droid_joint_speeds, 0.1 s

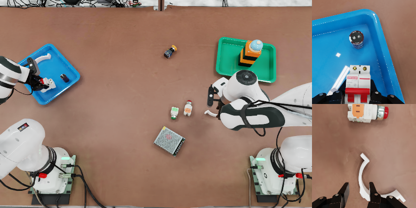R joints -3 -11 53 -165 23 157 -53, 236 -286 65, 1 0 -100, 99 -14 1, 40. L joints 48 2 -30 -155 -42 155 118, 394 629 67, 15 -26 -95, -88 -48 0, 38. Camera -92 23 1037, 36 1 -93, 1 -100 -1

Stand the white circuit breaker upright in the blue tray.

[-0.66, 0.68, 0.23, 0.01, -1.68, 0.49, 1.20, 0.56, -0.01, 0.15, 0.00, 0.03, -0.01, 0.13, 0.04, 0.99]
